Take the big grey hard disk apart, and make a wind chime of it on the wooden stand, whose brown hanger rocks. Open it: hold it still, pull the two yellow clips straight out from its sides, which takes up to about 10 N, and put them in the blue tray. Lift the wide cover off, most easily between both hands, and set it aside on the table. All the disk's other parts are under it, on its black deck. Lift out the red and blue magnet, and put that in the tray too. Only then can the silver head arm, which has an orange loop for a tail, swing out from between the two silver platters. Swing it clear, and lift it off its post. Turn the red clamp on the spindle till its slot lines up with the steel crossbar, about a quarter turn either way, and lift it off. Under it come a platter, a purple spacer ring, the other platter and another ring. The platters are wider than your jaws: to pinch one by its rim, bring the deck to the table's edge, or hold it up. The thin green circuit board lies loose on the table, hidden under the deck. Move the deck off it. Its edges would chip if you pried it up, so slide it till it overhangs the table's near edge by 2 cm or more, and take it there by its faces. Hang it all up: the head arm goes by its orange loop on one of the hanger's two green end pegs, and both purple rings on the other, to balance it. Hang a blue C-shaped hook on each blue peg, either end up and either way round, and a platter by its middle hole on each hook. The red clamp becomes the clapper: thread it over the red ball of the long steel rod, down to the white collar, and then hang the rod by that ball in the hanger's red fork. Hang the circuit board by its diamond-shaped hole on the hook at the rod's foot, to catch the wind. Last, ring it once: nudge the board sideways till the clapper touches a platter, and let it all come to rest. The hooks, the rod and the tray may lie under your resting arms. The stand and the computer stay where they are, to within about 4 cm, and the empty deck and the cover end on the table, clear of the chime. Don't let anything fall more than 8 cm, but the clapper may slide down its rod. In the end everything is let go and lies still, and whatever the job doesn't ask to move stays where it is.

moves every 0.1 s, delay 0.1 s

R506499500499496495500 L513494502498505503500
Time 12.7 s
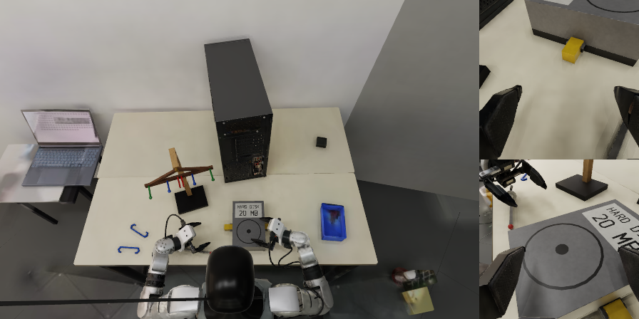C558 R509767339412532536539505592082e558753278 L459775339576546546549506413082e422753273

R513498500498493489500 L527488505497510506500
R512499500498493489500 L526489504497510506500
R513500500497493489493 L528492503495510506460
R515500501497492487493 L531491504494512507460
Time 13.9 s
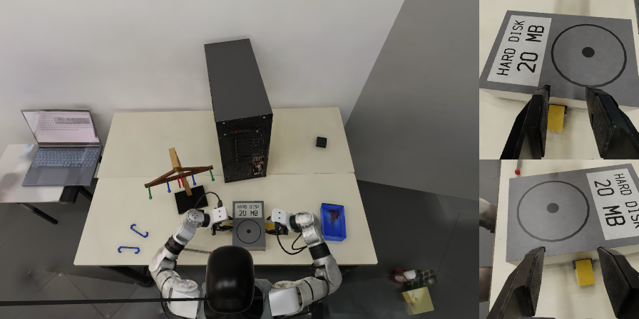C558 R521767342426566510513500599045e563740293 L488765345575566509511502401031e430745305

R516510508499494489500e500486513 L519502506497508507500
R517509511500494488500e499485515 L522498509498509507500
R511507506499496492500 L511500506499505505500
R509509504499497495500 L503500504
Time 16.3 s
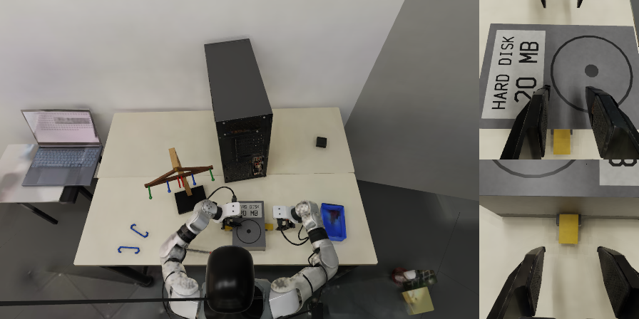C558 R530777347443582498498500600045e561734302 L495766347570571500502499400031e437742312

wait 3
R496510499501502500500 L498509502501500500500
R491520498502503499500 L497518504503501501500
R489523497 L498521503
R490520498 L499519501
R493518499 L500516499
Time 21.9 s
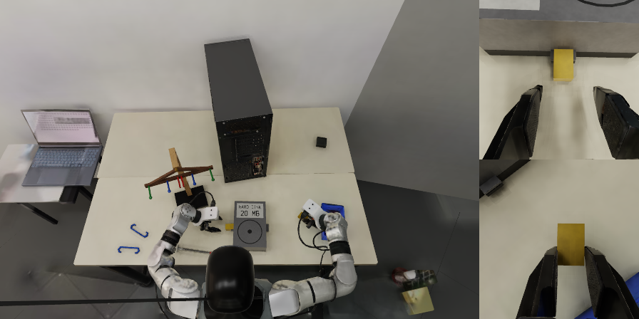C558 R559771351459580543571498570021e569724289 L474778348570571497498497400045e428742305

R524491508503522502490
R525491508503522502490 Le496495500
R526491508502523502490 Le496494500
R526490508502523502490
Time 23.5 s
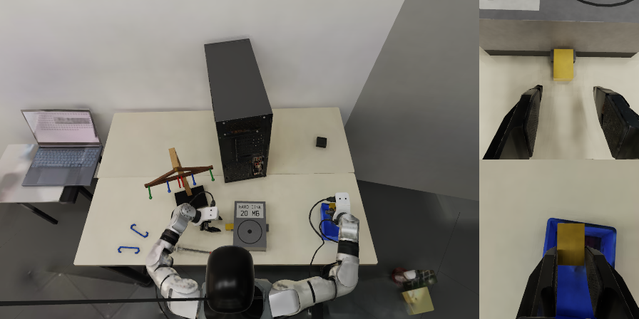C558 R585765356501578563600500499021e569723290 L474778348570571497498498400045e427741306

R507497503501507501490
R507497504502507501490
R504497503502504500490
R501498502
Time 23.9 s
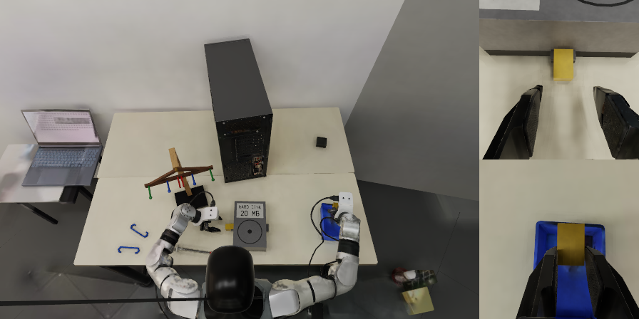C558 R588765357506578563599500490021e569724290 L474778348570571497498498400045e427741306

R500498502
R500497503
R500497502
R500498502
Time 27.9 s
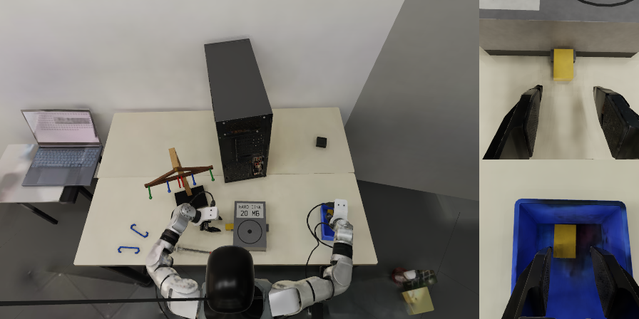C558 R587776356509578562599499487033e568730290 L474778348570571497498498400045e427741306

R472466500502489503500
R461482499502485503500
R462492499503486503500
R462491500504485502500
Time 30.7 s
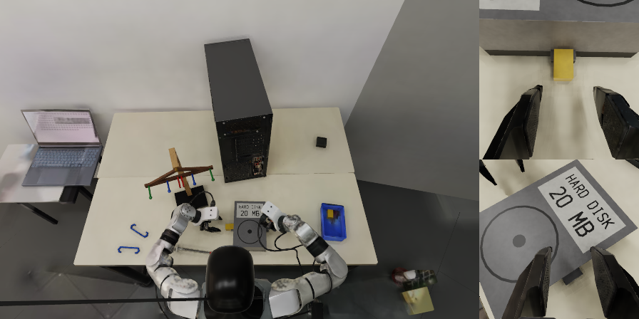C558 R515765348442571539556501583033e565731296 L474778348570571497498498400045e427741306

R489497500501496501500
R490497500501496501500
R490498500501496501500
R493497501501497501500
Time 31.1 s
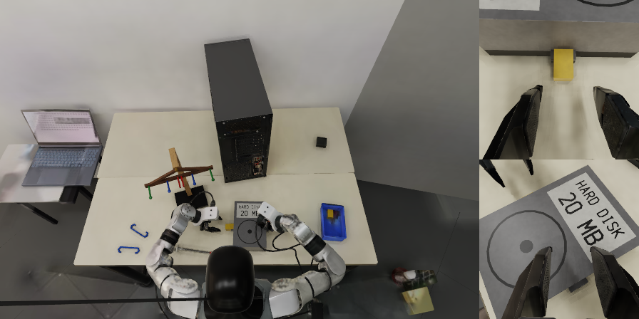C558 R512766348440571536552501585033e564731298 L474778348570571497498498400045e427741306

R495497501
R497497502
R497496502
R498496502
R498496502
R498497502
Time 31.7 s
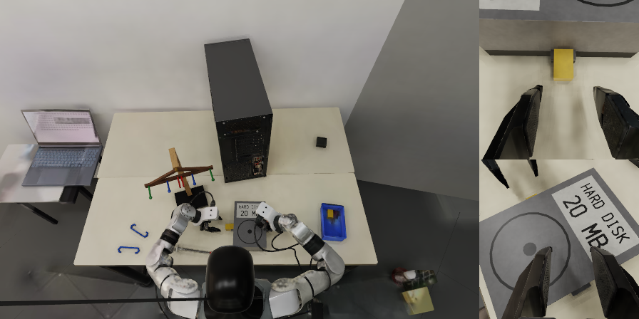C558 R511766347439571535551501586033e564731298 L474778348570571497498498400045e427741306

R499497502
R500498502
hold
hold
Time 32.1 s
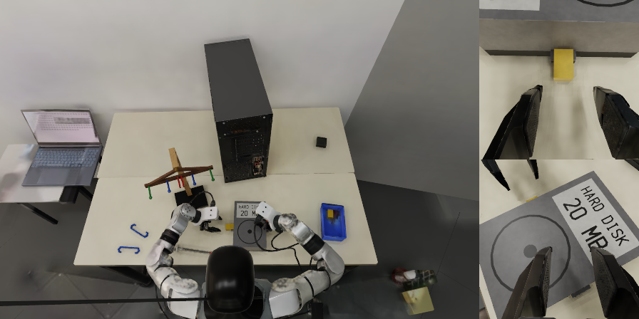C558 R511765348439571535551501586033e564732298 L474778348570571497498498400045e427741306

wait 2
R501511498500501499500 L508506501503499500500
R503522497500502498500 L516512503505499500500
R503525497 L517517501504500500500
R501521497 L513518500
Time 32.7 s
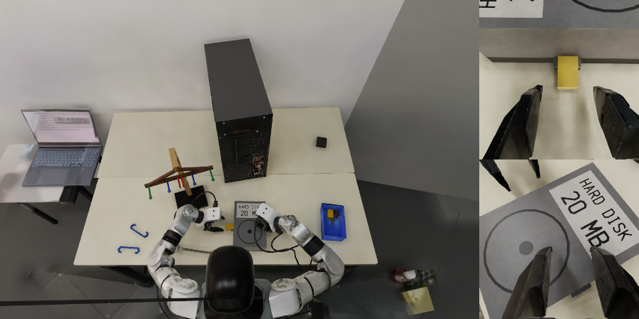C558 R511770347440571536552500585033e564733297 L479780349571570500499502400045e429743306

R500517499 L509518500
R501516498 L509518499
R501512498 L505513499
R502511496 L501509498
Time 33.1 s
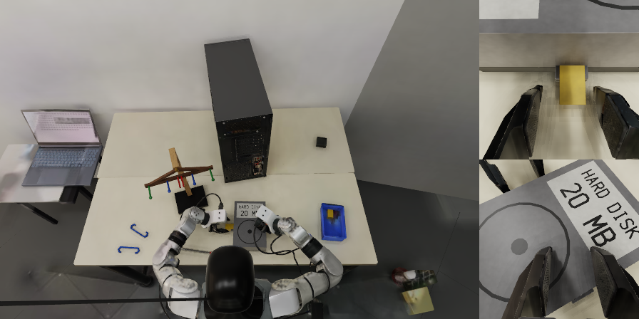C558 R510772348439569538552498586033e563735297 L482785349571570501499503400045e431745306

R503511495497501498500 L499505498
R503511494497501497500 L500504498500500501460
R504511494497501497500 L501503498499500501460
R504511494496501497500 L501503497499500501470
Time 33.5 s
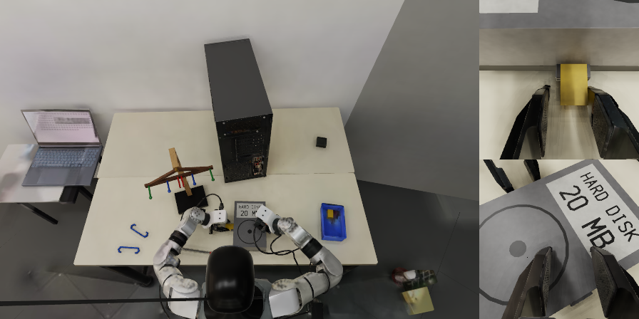C558 R510772349439569539552498586033e563736297 L482786349571571502499503400022e432745307

R504511494496501498500 L501503497499501500479
R504511494496501498500 L501503497500501500479
R503510494496500498500 L501503498500500500479
R503510494496500498500 L496502498
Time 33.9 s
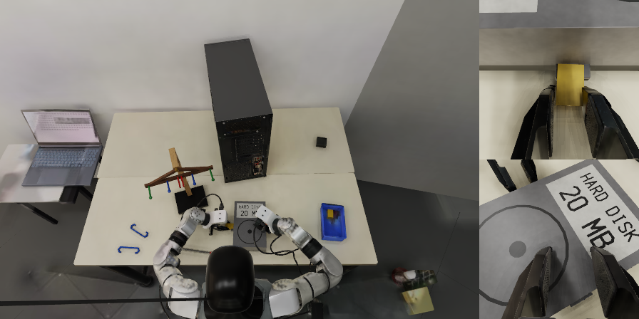C558 R510772349439569539552497586033e563736297 L482786349571571502499503400022e432745306

R503510494496500498500 L492502498
R503510494496501498500 L489502498
R503510494496501498500 L487501499
R503510494496501498500 L486501500
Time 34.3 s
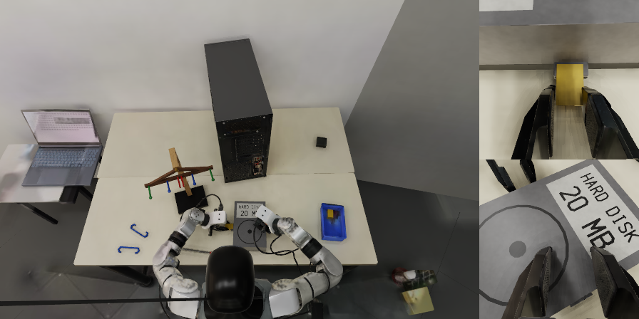C558 R510772349438569539551497586033e563736297 L480786349571570501498504400022e431745306

R503510494496501498500 L487501501
R503510494496501498500 L488501501
R503510494496501498500 L488500501
R503510494496501498500 L491500501
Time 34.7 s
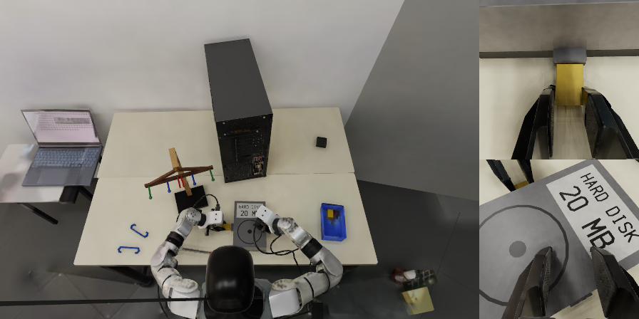C558 R510772349438569539551497586033e563736297 L478786349571571502498504400021e430745305

R503510494496501498500 L494500500
R503510494496501498500 L496500500
R503510494496501498500 L497500500
R503510494496501498500 L497500500
R503510494496501498500 L497500500
R503510494496501498500 L498500500
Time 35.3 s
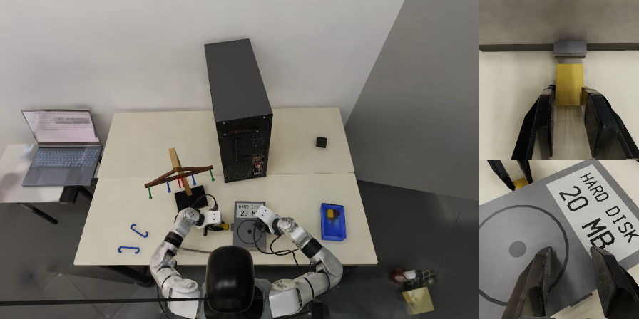C558 R510772349438569539551497586033e563736297 L476786349571571502499504400021e429745305

R503510494496501498500
R503510494496501498500
R503510494496501498500
R504489494498500498500 L496479499
R504468493501499498500 L491457498
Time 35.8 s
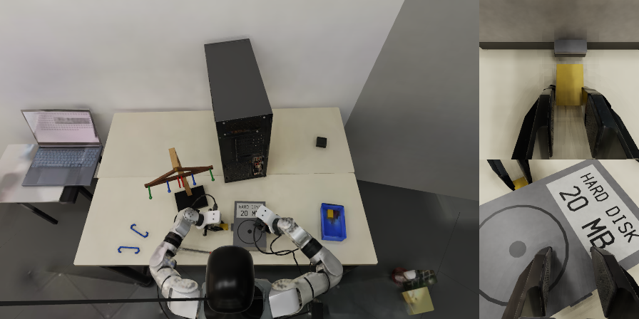C558 R511772348440570539552497586033e564734296 L474785349570572502500502400021e428743305

R502467493506496499500 L504450494500502499490
R497474495512494501500 L521454490501504498490
R498486496513493501500 L527461487501504499490
R499487498515493500500 L527465486502504500490
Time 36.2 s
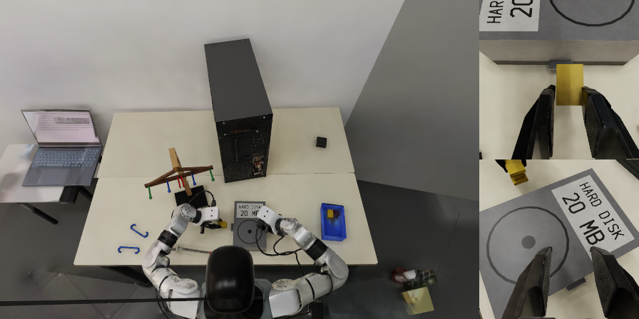C558 R513765346440568542548489587033e566730294 L477770345569572499498501400021e425738305

R499487499516492500500 L529468486502504500490
R499487498516492500500 L530471485501504499490
R499487498516492500500 L531473484500506499490
R499487498516492500500 L532475483500507499490
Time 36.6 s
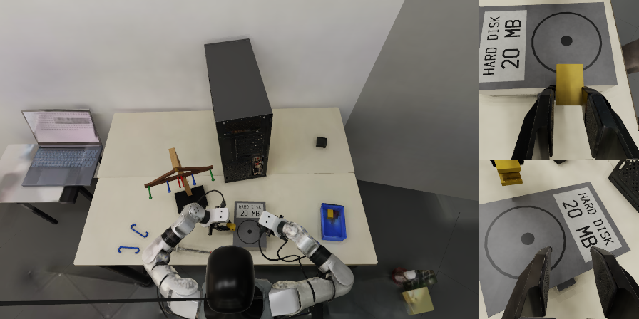C558 R514762345437561548541474587033e569729288 L487760340569572495492501400021e427735309

R499488498516492500500 L532477482500507499490
R499488498516492500511 L531480480499509499490
R500488497516492500511 L531481479499511499490
R500488497516492500506 L531482479498512499490
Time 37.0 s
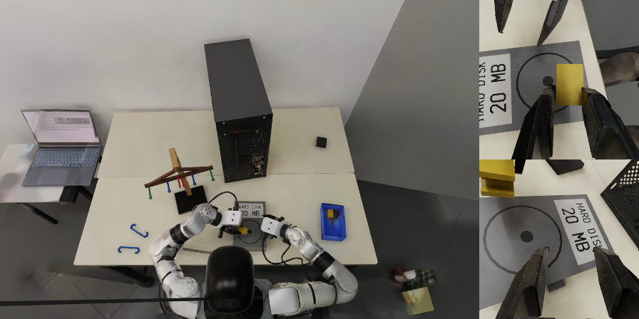C558 R514760344434555552535462585041e570728284 L497754333569571488483500401021e432733314

R500488496518491499500 L519488486499507500490
R501487496520490499500 L508494495
R501487494522489499500 L502497501
R501487494522488499500 L503496502
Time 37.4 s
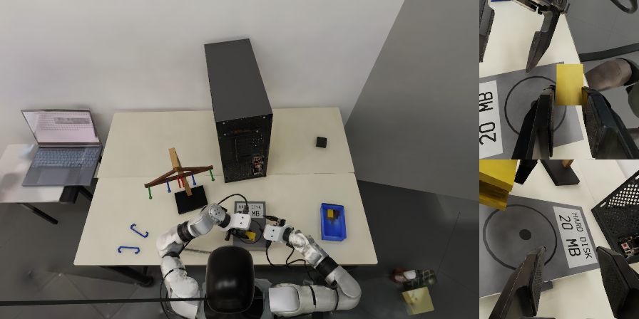C558 R515758342429543555525442578044e571728279 L502751329568571481476497403021e437731317

R501487492522488499500 L503496501
R500488491522488500500 L503496502
R500489490521488500500e498513491 L502497501
R500490490521487500500 L501498501
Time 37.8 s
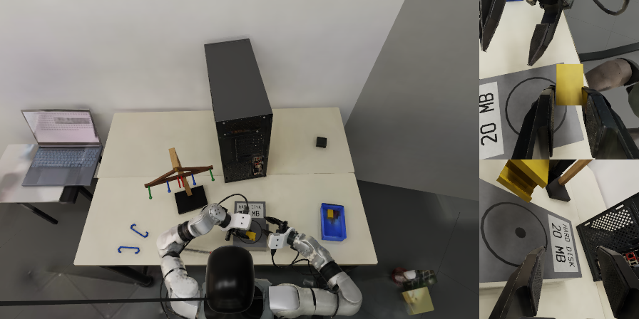C558 R516754340422530555515423563044e571730276 L503750329567571481475498403021e437731317

R500492489520487499500
R500494487519487499500
R499493486519488500500
R499493485520488500500
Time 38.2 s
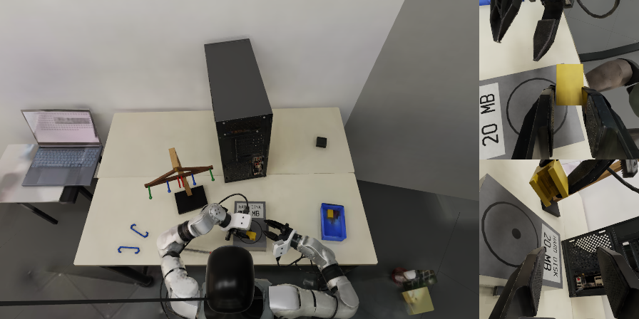C558 R516752337415518549506410544044e569735274 L503750329568571481475499403021e437731317

R498493485520487500500
R498494484519487500500
R498495484517487500500
R498496485515489501500
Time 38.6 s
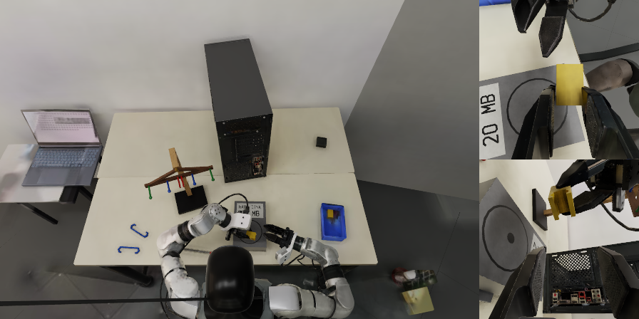C558 R515750333409508540501402522044e567740275 L503750329568571482475499403021e437731317

R498496487512491501500
R498497488510492501500
R497496489510492501500
R497496489510493502500
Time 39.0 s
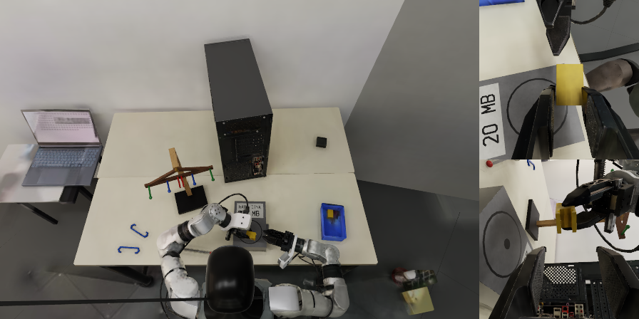C558 R515749330406504533499400509044e566743276 L503750329568571482475499403021e437731317

R497497489509493501500
R498498492505495501500
R499498495502497501500
R500498496
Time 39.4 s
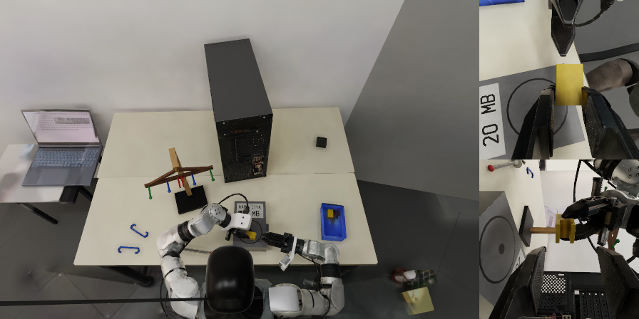C558 R514749328404501527499400499044e564747277 L503750329568571482475499403021e437731317

R499497497
R499497497
R499497497
R499498497
R499497498
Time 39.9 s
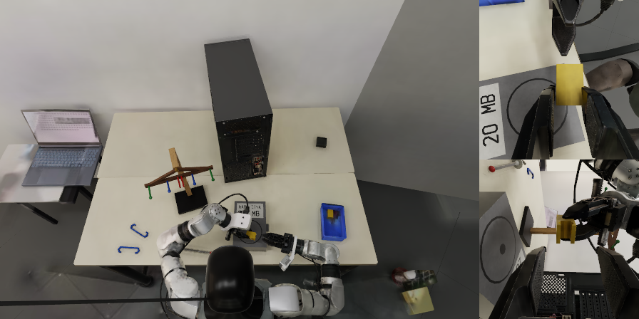C558 R514749327404500527499400499044e564747277 L503750329568571482475499403021e437731317

R499498499
hold
hold
hold
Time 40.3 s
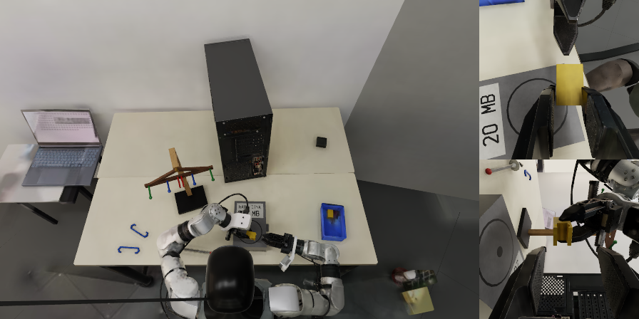C558 R514748327403499526501400499044e564746277 L503750329568571482475499403021e437731317

hold
R492504506498496497500
R485506512497493494500
R488508511496495494500
R489508507496498497500
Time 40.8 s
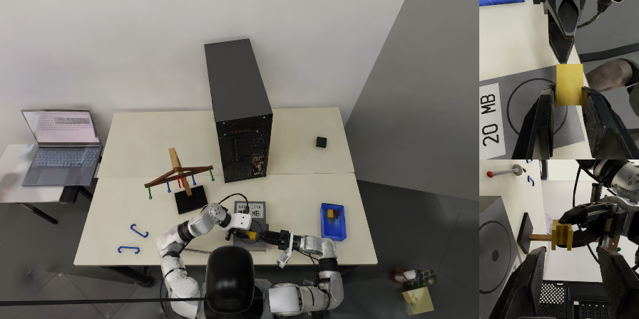C558 R510748329402503520497400499044e564745282 L503750329568571482475499403021e437731317

R488507505497499498500
R490503505
R490502503
R490501503e500498502
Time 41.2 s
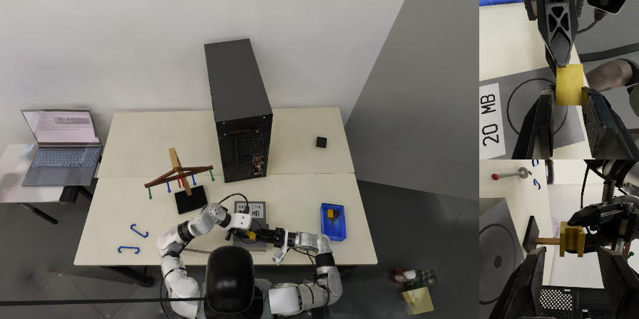C558 R507750331402506518494400503044e563745285 L503750329568571482475499403021e437731317

R489500503e500498503
R493500502
R493501502
R493501502
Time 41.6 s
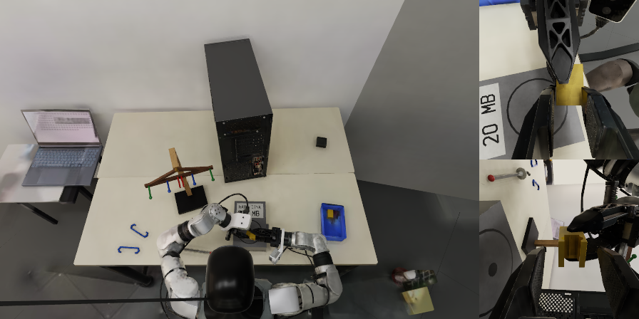C558 R504750331402506518495400504044e563745286 L503750329568571482475499403021e437731317

R491501503
R491501503
R493501503
R497500502
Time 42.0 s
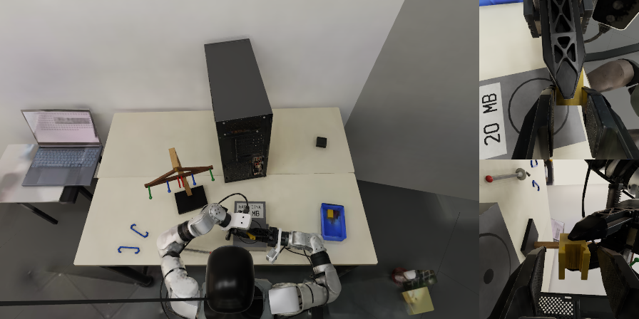C558 R501751331402506517495400503044e562746286 L503750329568571483476499403021e437731317

R499500502
R499500502501501500460
R499500503501501500460
R500501503501502499471
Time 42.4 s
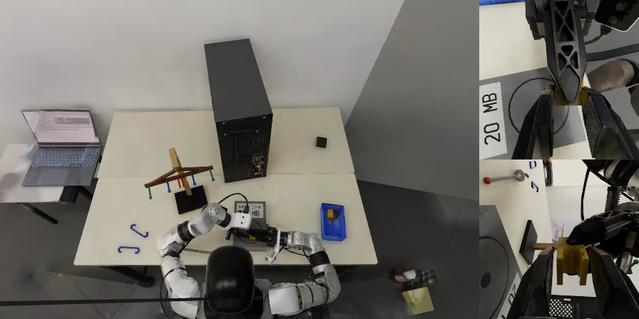C558 R500750331402505517495400503019e562746286 L503750329568571483476499403021e437731317

R501501504501502499481
R501501504501502499481
R501501504501501499481
R501501503
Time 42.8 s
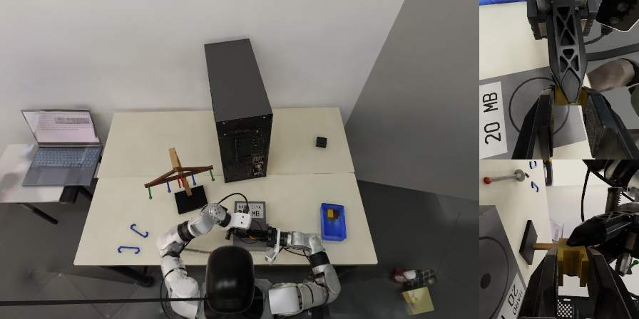C558 R500750331402505517495400502019e562746286 L503750330568571483476499403021e437731317

R501501503
R501501502
R501501502
R501501502
R501501502
R501501502
R501501502
R501501502 L500500499499501500524
R501501502 L500500499499501500524
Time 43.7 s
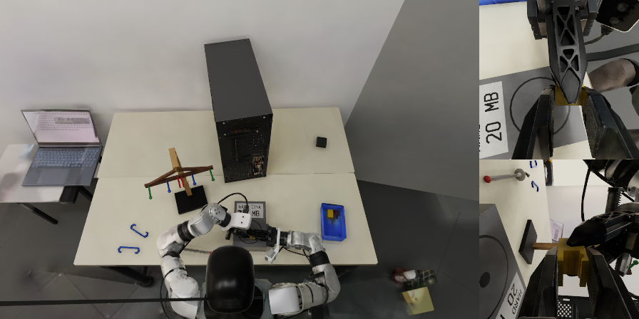C558 R500751331402506517495400502020e562746286 L503750329568571482476499403025e437731317

L500500500500500500519
R499499498 L500500503
R499499497 L500500504
R499499497 L499500503
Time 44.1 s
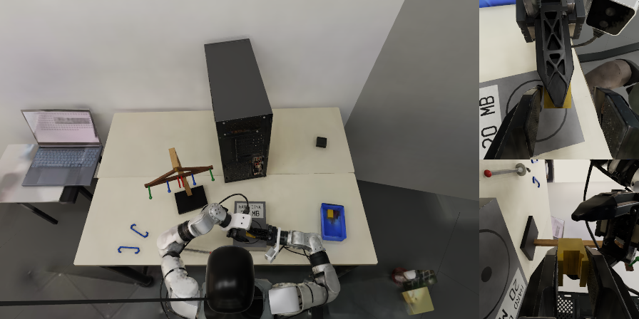C558 R501751333402506519494400502020e562746286 L503750329568571481474499403044e437730317

R499499497 L499501503
R513498496498501501490 L488491505
R528497494496504502490 L478481508
R525495496497504503490 L482483506
R519493500494508505490 L481493510507496500500
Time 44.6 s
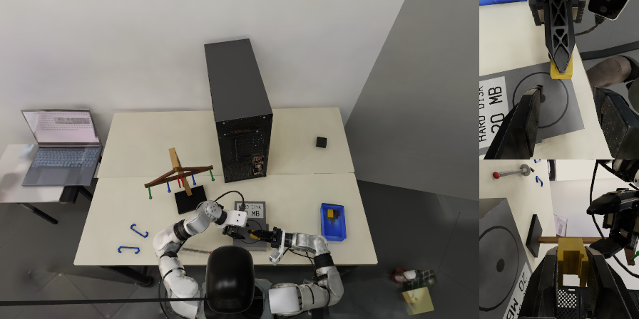C558 R507752331403507522494400506020e564744283 L498745331568572483475500403044e433728316

R517494503490512507490 L475501516513493500500
R520496504487516508490 L472511521519491501484
R521496506487517508490 L476519522521492501484
R521497507487517507490 L482527520521492502491
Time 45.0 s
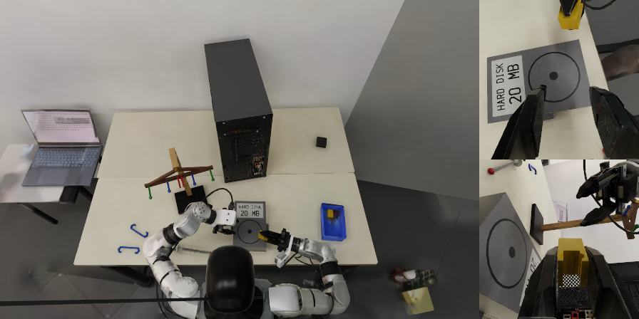C558 R514752331407504537504402521020e567741276 L489749336568573500484515403030e427730310

R521498509488516507490 L484530520521492502500
R515498508492512506490 L490522515516495501500
R515499507492510505490 L491525514515495501500
R516501506491511505490 L491530515515495501500
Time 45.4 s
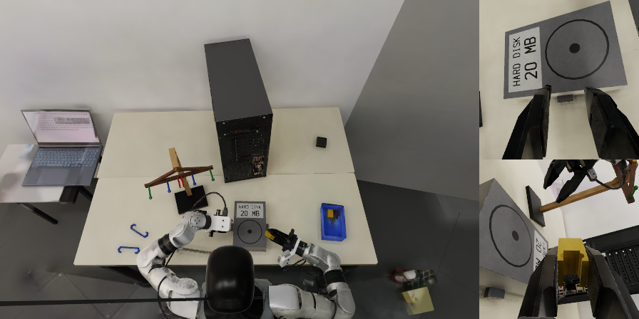C558 R520752333414504550514406531020e568738271 L485758342567571520491534406029e422736303

R517502506491511504490 L489534514515494502500
R516502507491511504490 L489533515515495502500
R517502508491511504490 L488535516514495502500
R517503507490512505490 L488538516514495502500
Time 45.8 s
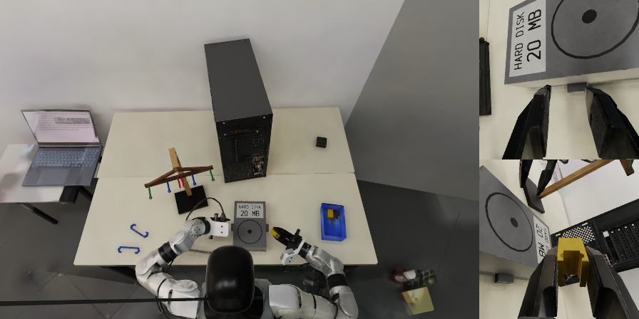C558 R526754335421506561524411540020e569736268 L482771346564567536498549413029e421741298

R512501505494508504490 L493526511510497502500
R515503507492510504490 L496513505505499502500
R521505509489513505490 L498504500
R527508510486516506490 L498503499
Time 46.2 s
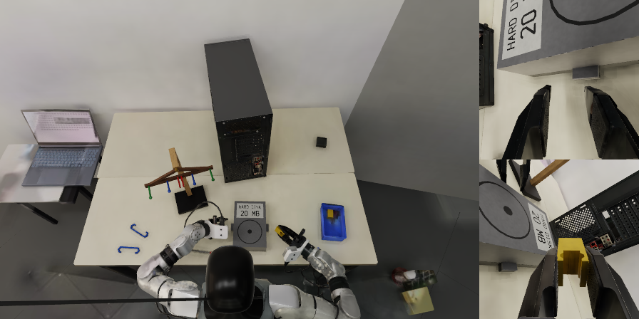C558 R531755337429509569534418546020e569733266 L480777349563565543499556417029e421744295

R527507511486517507490 L498502499
R527507512485517507490 L498503498
R527508512485517507490 L498503498
R528508512485517506490 L499502499
